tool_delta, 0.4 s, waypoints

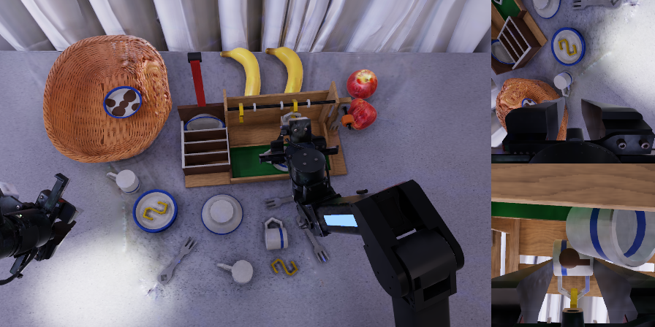R 121 737 403, -6 34 94, -99 6 -9, 44. L -285 604 162, 19 89 42, -49 46 -74, 23. Camera 804, 1 92 40, 100 -1 0

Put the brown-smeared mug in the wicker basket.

R497499483499515498456 L500500500500500500499
